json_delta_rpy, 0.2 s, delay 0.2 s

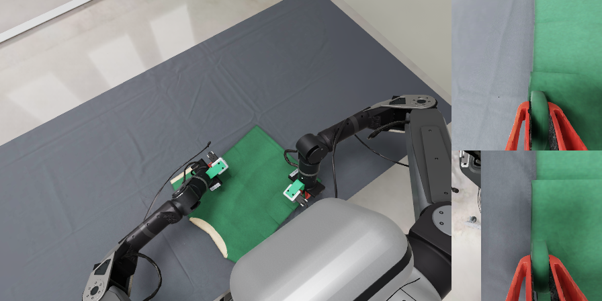R 185 -243 48, -40 13 -91, 92 10 -39, 12. L 450 -44 42, 34 -61 -71, -93 -12 -34, 12. Camera 218 67 926, 27 -19 -94, -58 -82 0

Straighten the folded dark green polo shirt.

{"right": {"position": {"x": -8.3, "y": 3.0, "z": -0.6}, "rotation": {"roll": 0.3, "pitch": 0.4, "yaw": -2.1}, "grip": 0.00}, "left": {"position": {"x": -0.8, "y": -12.0, "z": 0.0}, "rotation": {"roll": -0.1, "pitch": -0.9, "yaw": -2.3}, "grip": 0.00}}
